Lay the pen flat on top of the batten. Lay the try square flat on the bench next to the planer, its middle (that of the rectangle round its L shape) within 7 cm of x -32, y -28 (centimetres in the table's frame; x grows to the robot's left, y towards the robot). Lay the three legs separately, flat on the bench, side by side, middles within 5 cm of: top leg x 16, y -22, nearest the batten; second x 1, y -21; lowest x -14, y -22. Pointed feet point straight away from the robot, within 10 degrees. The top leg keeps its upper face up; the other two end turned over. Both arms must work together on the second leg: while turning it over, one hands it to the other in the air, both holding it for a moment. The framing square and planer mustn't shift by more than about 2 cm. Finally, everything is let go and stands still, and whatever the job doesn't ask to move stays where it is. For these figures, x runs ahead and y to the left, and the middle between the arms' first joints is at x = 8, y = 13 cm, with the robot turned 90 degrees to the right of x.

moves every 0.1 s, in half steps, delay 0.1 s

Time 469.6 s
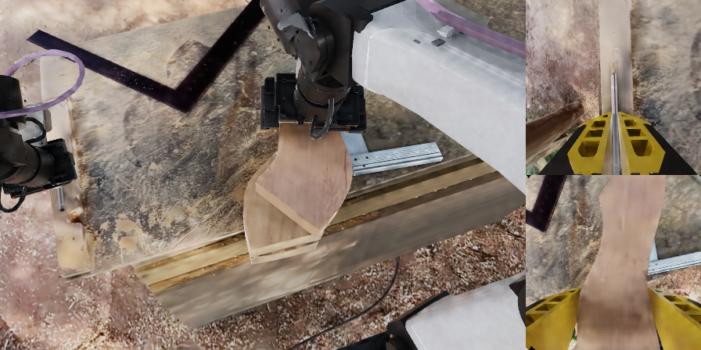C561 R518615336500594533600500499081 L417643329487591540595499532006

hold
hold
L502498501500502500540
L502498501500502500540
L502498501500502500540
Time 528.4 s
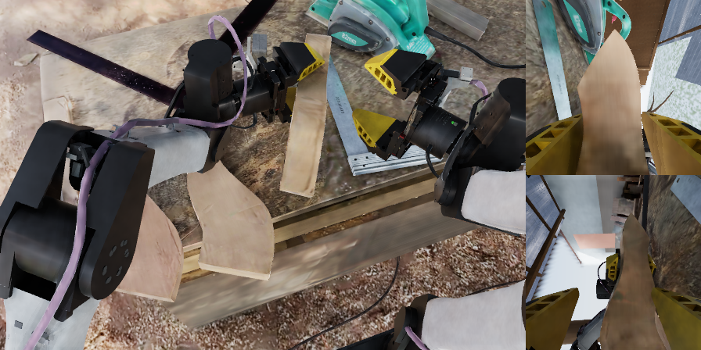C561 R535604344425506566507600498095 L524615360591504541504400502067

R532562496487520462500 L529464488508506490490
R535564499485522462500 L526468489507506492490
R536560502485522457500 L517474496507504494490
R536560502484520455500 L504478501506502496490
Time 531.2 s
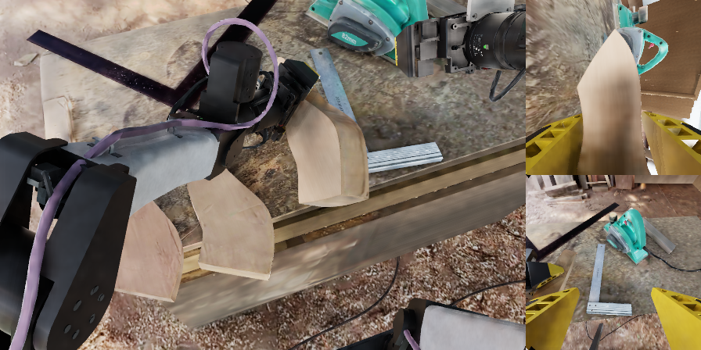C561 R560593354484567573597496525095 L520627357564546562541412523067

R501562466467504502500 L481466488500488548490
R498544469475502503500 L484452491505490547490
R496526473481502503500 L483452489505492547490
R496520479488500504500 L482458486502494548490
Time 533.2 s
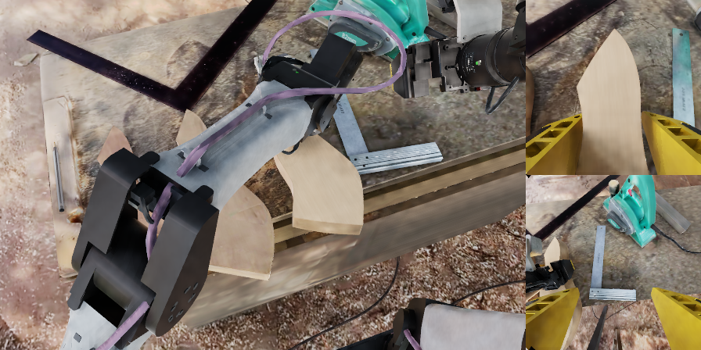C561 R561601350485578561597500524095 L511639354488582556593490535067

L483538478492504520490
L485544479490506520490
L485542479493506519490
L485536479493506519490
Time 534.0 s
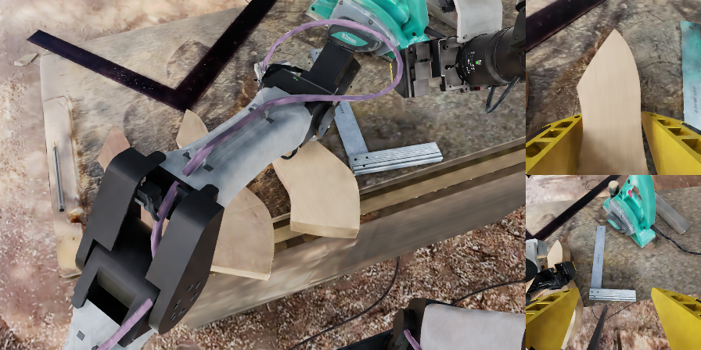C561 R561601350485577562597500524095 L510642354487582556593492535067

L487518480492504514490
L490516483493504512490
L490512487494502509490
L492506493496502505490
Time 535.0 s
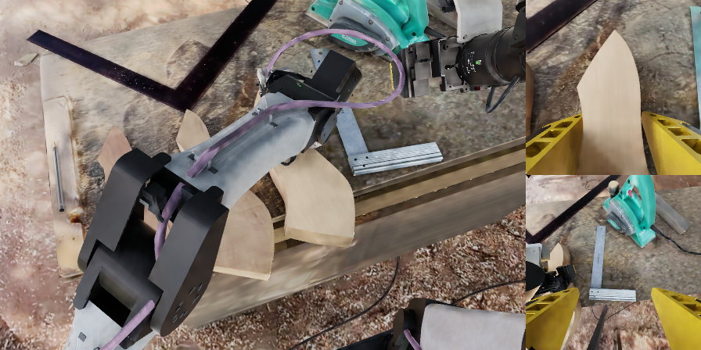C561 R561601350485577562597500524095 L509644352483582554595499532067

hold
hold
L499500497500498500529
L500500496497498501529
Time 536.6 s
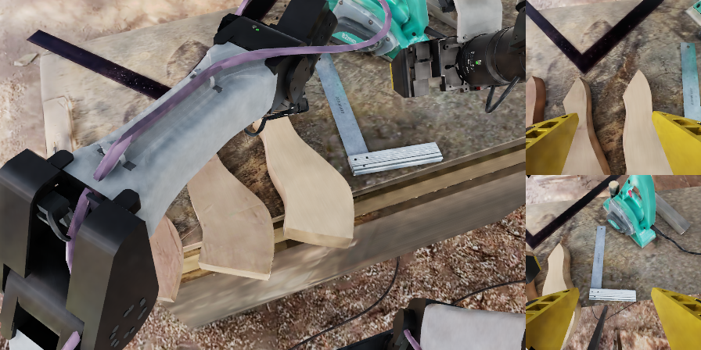C561 R561601350485577562597500524095 L494620348480582554595503531093

L468466487509512493500
L470466479509514493500
L455462462507514494500
L465458479509510493500
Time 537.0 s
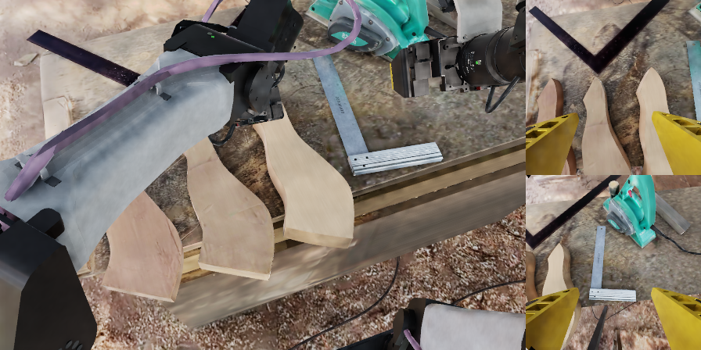C561 R561601350485577562597500524095 L486617342481582555596504526093

L475450477512510492500
L483458463512512492500
L479466440507514494500
L487470458507510494500
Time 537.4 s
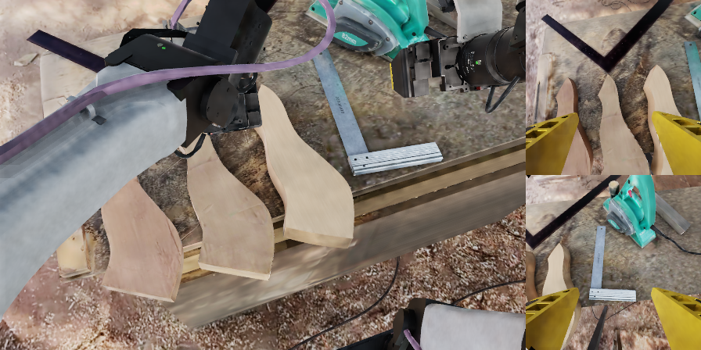C561 R561601350485577562597500524094 L479611335484580558597503523093

L499462461509510493500
L506472459507510492500
L506482447504512495500
L511480452504512495500
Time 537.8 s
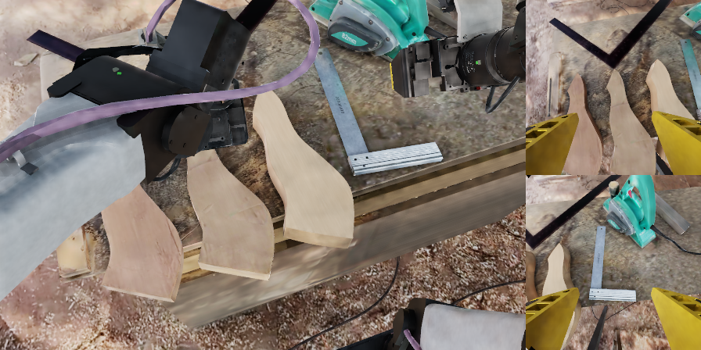C561 R561601350485577562597500524094 L476605327486579560598502520093

L515482467505510493500
L513488473502508494500
L510496476500506496500
L508498475500504496500
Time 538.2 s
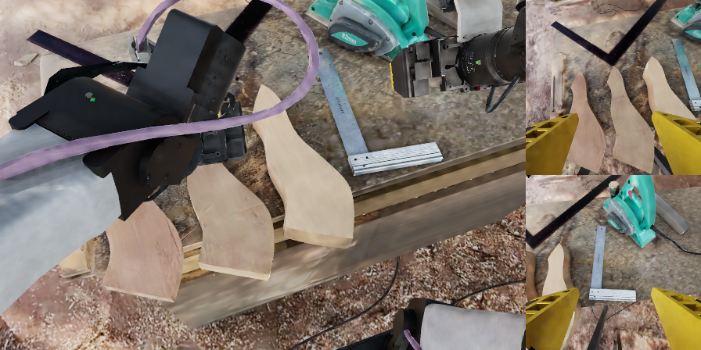C561 R561601350485577562597500524094 L476602321488577563599501517093

L510498476
L507496477
L506496479
L506496481
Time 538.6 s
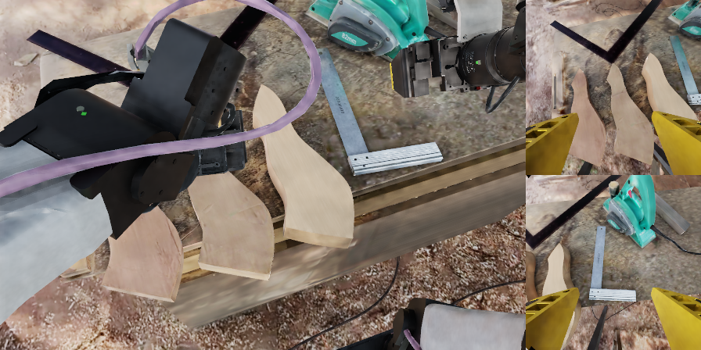C561 R561601350485577562597500524094 L476601318490577563599501515093

L505498483
L504500489
L503502493
L503502497
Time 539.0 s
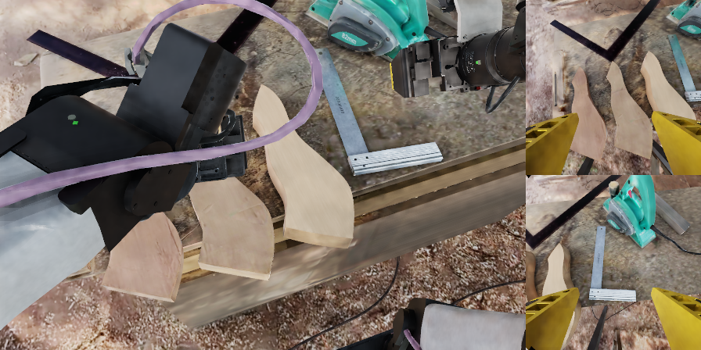C561 R561601350485577562597500524094 L477600315490577562599501515093

L503502497
L503502497
L503502499
L504498500
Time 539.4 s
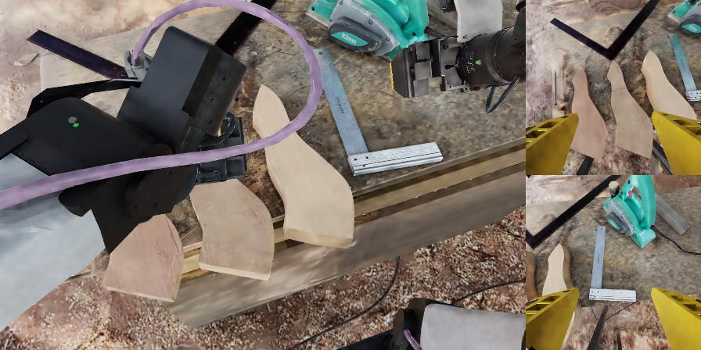C561 R561601350485577562597500524094 L477601315490578562599501515093

L504498501
L503496503
L503498503
L503498503
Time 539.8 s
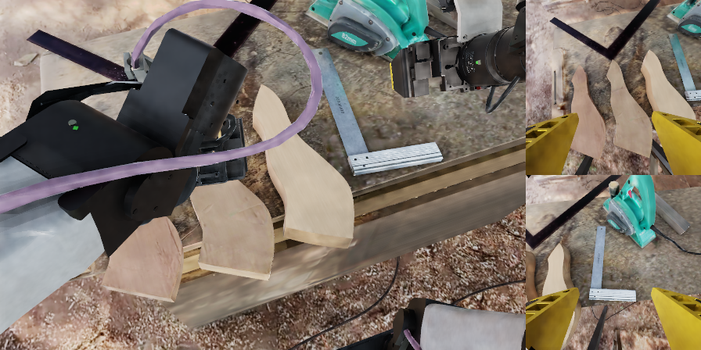C561 R561601350485577562597500524094 L477601315490578562599500515093

hold
hold
hold
hold
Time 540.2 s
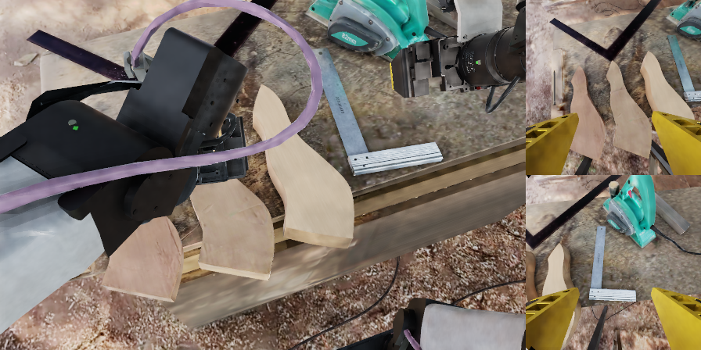C561 R561601350485577562597500524094 L477601315491577563599499516093

hold
hold
hold
hold
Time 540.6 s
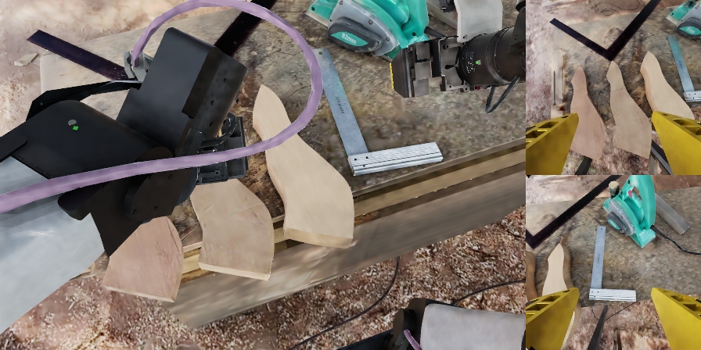C561 R561601350485577562597500524094 L477601315491577563599499516093

hold
hold
hold
hold
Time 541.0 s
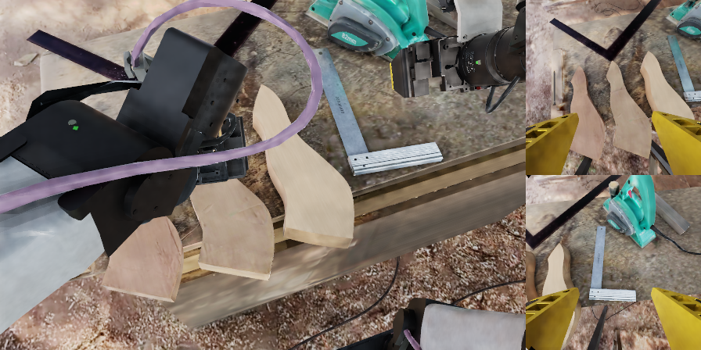C561 R561601350485577562597500524094 L477600315491577563599499515093

hold
hold
hold
hold
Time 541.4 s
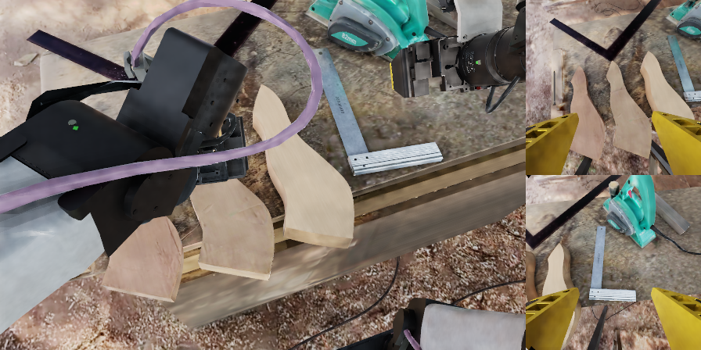C561 R561601350485577562597500524094 L477600315491577563599499515093

done
